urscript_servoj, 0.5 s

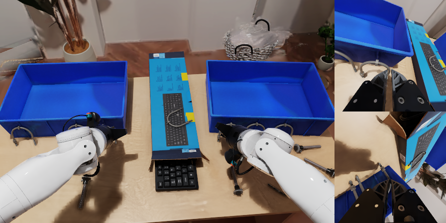R joints -57 -46 42 -85 -73 -16 30, 587 -191 70, 71 27 -65, 19 82 55, 6. L joints 46 -45 -25 -89 -101 16 41, 572 173 70, 69 -12 -71, 9 -96 25, 5. Camera 81 -5 796, 62 0 -78, 0 -100 0
servoj([-1.0020, -0.7954, 0.7320, -1.4801, -1.2764, -0.2851, 0.5189]) # right
rq_move(238) # right
servoj([0.7966, -0.7909, -0.4391, -1.5560, -1.7702, 0.2809, 0.7241]) # left
rq_move(239) # left

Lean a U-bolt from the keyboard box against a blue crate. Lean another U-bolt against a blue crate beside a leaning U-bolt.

servoj([-0.9896, -0.8138, 0.7252, -1.4489, -1.2869, -0.2915, 0.5015]) # right
rq_move(255) # right
servoj([0.7962, -0.8306, -0.4401, -1.4810, -1.7606, 0.2713, 0.6887]) # left
rq_move(255) # left
